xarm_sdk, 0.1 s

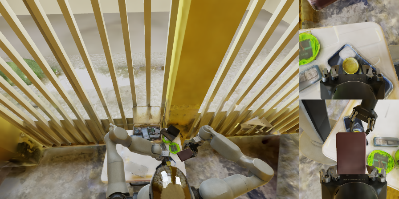R 334 -263 132, -16 37 -92, 93 36 -2, 79. L 303 -105 16, -8 -40 -91, -98 21 0, 64. Camera -52 56 1333, 65 -4 -76, -9 -100 -3
right.set_servo_cartesian([333.6, -262.6, 132.0, -178.7, -23.6, 110.8])
right.set_gripper_position(662)
left.set_servo_cartesian([303.4, -105.1, 16.5, -179.8, -24.0, -102.0])
left.set_gripper_position(534)

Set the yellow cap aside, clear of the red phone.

right.set_servo_cartesian([333.4, -262.5, 132.0, -178.7, -23.5, 110.8])
right.set_gripper_position(323)
left.set_servo_cartesian([303.5, -105.1, 16.4, -179.7, -24.0, -102.0])
left.set_gripper_position(504)
